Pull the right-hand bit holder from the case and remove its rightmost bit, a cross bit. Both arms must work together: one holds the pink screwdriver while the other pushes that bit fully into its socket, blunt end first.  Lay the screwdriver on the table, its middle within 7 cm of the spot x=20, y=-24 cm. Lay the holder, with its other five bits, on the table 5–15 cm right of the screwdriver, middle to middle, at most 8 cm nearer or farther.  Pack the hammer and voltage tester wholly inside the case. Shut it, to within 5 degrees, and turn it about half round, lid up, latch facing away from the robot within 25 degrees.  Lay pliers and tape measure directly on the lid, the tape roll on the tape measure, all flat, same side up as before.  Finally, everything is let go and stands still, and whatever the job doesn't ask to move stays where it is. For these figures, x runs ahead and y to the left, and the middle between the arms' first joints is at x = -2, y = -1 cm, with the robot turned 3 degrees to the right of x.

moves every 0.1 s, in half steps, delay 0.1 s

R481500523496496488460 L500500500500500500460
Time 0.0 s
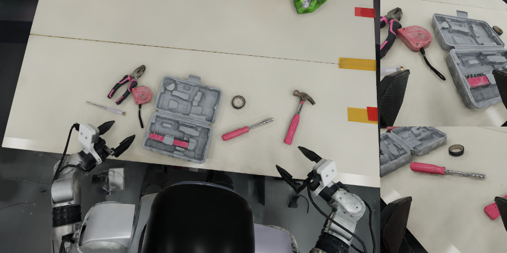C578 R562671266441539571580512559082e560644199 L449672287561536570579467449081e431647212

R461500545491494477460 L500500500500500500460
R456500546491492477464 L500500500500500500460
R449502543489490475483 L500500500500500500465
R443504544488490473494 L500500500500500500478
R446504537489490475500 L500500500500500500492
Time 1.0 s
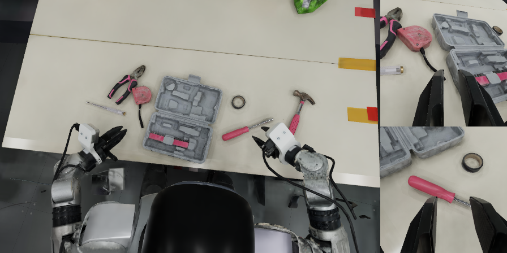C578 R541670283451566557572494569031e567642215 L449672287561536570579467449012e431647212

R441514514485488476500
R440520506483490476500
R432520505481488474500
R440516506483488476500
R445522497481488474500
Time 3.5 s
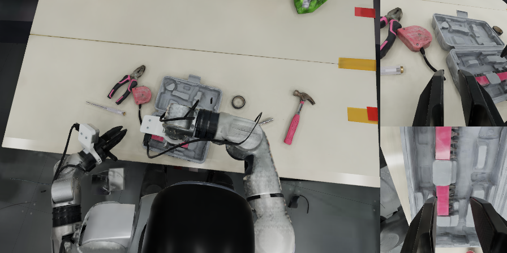C578 R483680281493600503526499597031e521622270 L449672287561536570579467449012e431647212

R487502494498498496500
R492498501
R495494507e488482500
R499494510e494482501
R499494506
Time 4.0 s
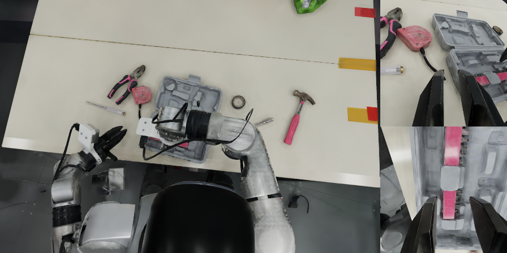C578 R481680279494600501524501597031e518619270 L449672287561536570579467449012e431647212

R499496506
R499494508
R499494510
R499494510
R499494510
R499492510
R499492510
R499492510
R499492510
R499492510
R499492510
R499494510
R499494510
R499492510
R499494510
R499494510
R499492510
R499492510
R499494510
R499494510
R499494510
R499494510
R499492510
R499492510
R499494510
R499494510
R499492510
R499494510
R499494510
R499492510
R499492510
R499494510
R499494510
R499492510
R499494510
R499494510
R499492510
R499492510
R499492510
R499494510
R499494510
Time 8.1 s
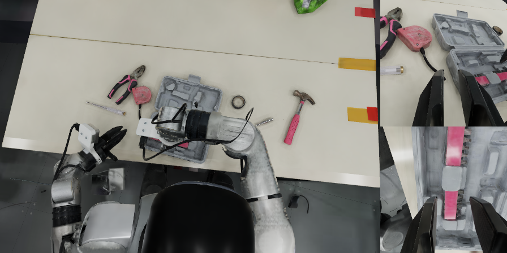C578 R481680279494600500524501597031e517618270 L449672287561536570579467449012e431647212

R499496508
R499496508
R499496506
R499496506
R499496506
R499496506
R499496506
R499496506
R499496506
R499496506
R499496506
R499496506
R499496506
R499496506
R499496506
R499496506
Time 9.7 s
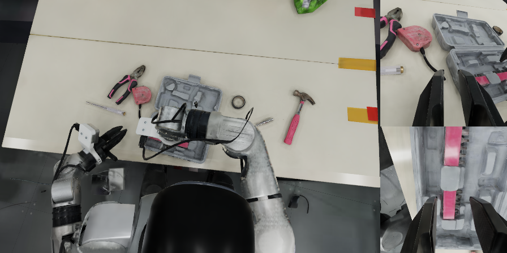C578 R481680279494600500524501597031e517618270 L449672287561536570579467449012e431647212

R499498504
R501498504
R501498504
R501498504
R501498504
R501498504
R501498504
R501498504
R501498504
R501498504
R501498504
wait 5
R504508499
R506516499500498500500
R508520497
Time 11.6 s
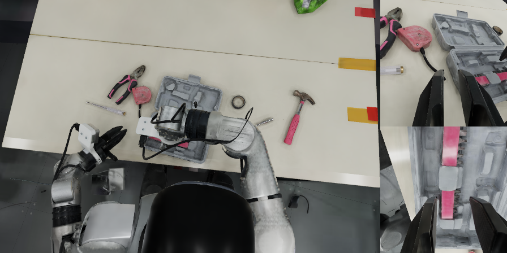C578 R482680280495600501525500597031e517618270 L449672287561536570579467449012e431647212

R508520497
R503514496
R502514498e498498500
R502516498e498498500
R501518496
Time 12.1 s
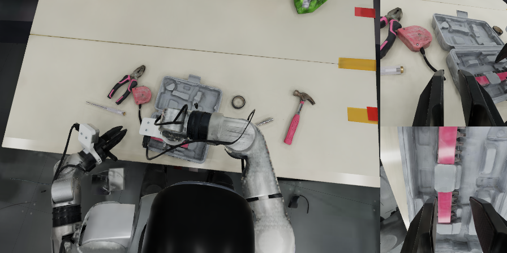C578 R483684280495600503524499597031e518619270 L449672287561536570579467449012e431647212

R499514494
R499508494
R497504494
R497504494
R499504496
R499504496
R499504494
R499502496
R499502496
R499502496
R499502496
R499502496
R499502496
R499502496
R499502496
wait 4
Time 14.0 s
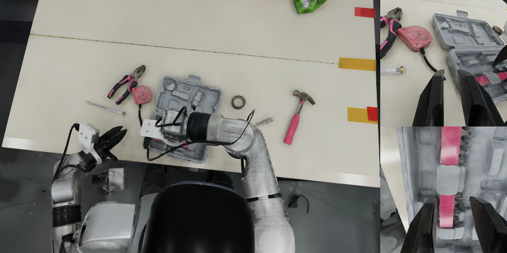C578 R483686280495600502524500597031e518620270 L449672287561536570579467449012e431647212

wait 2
R498506500
R498512498
R500514500
R500516502500498500500
R500516502
R500516502
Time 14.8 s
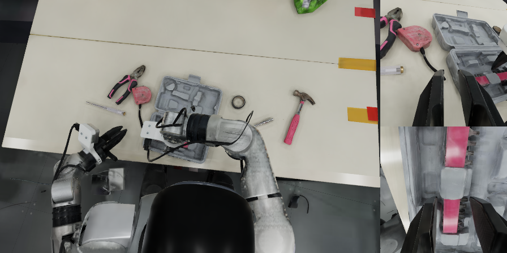C578 R483688279494600500523501597031e518621270 L449672287561536570579467449012e431647212

R500510502
R500504502
hold
hold
R500502502502500498469
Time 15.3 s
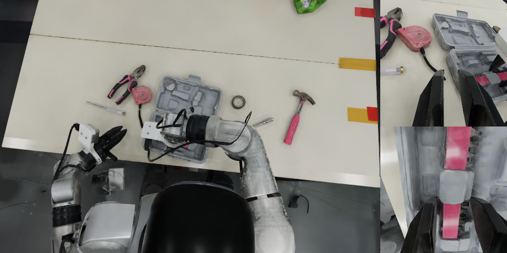C578 R483689279494600500523501597031e518622270 L449672287561536570579467449012e431647212

R500502500502498498469
R500502500500500498476
R500502500500500500476
R500502500500500500476
hold
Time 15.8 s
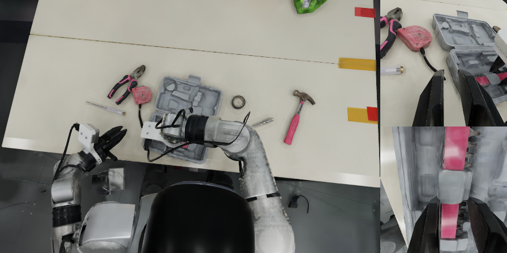C578 R483690279495600501523501597025e517622270 L449672287561536570579467449012e431647212

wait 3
R502492500
R502484500
R502476500
R498472498
R496456501
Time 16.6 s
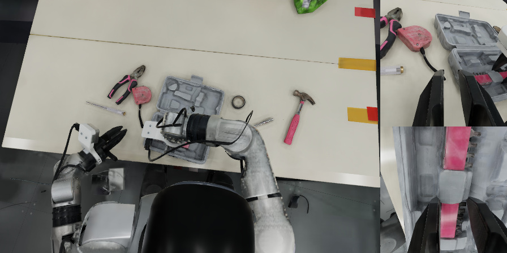C578 R484688279495600500523501597025e518621270 L449672287561536570579467449012e431647212

R496444501
R498444500506488499490
R498454498508476499490
R500464500512464498490
R502472502514458498490
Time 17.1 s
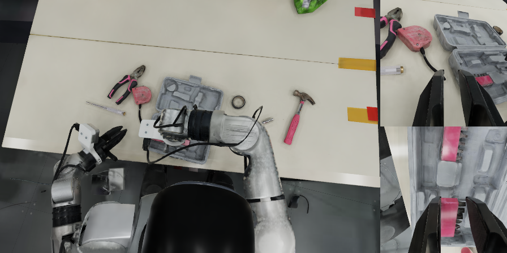C578 R484678279496600503515498599024e519614271 L449672287561536570579467449012e430647213

R504478501516456498490 L514488502488510500500
R506480503516456498490 L529476504473520497500
R506478503516456498490 L539466507465526494500
R504478503518456498490 L543466505463524493500
R504478503518454496490 L543470503463524491500
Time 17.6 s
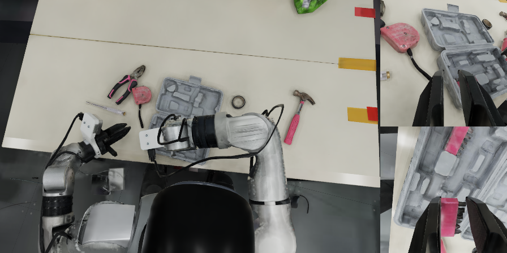C578 R485673279494599512483487598024e522607271 L454668288569545557572459445012e425644220

R504480503516454496490 L545472502463526491500
R505480505516456498490 L543476503460526489500
R504480503516456498490 L542478501458526489500
R504478503518456498490 L540478501458526489500
R504478503518456498490 L542478499458528487500
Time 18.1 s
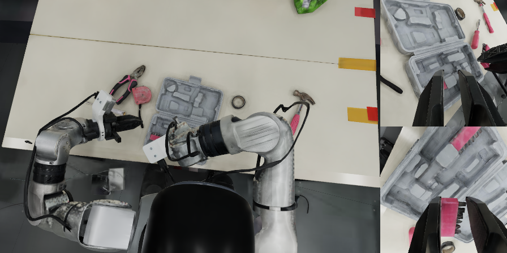C578 R487669279491598520451478584024e524600269 L464661290581552528557441444012e420639238

R504478503516456498490 L540480501460526487500
R504480503516456498490 L540480501460526485500
R502480504516454498490 L541482503462526485500
R502480504518454496490 L539484505462526487500e529462571
R504480503518456496490 L539488507464524486500e535464568
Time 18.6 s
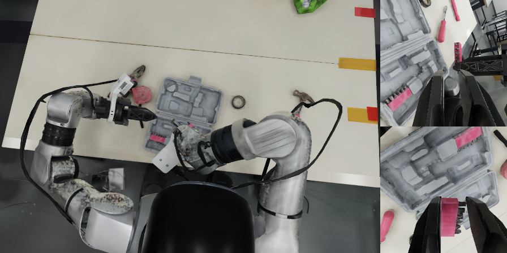C578 R489665279485595527426471561024e528594267 L475654291589545494536421451012e424633257

R504482501516460496490 L535490508466522486500
R504486503510472499490e519492493 L525494505475514491500
R502486504510472499490e522494495 L517504504486506498500
R503486506512472498490 L516502502
R502488504512472498490 L521498503500502498500
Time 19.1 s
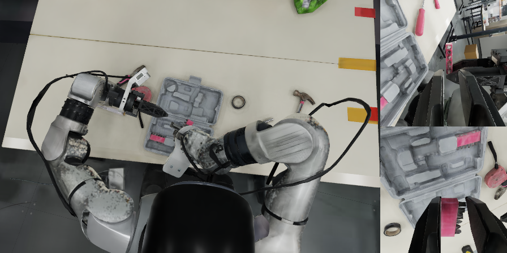C578 R490662279479593530413468537024e532590265 L482653291590535474525410464012e431629267

R501490504508482499490 L515494506
R501494504506492499490 L515492506e501488506
R499496504 L515492506e501486506
R501496506 L519492504
R499496506 L519494504
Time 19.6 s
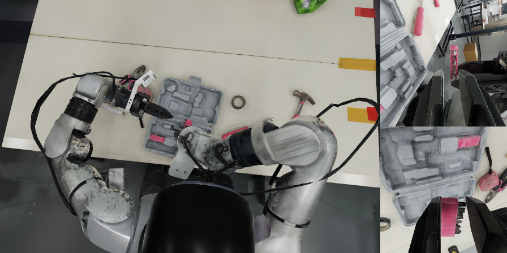C578 R490661279476592531409468527024e534589264 L485655291590535473525410465012e432629268

R499496506 L517492504
R499496506 L511490505
R499496506 L505490505
R499496506 L503490506
R499496506 L503490506
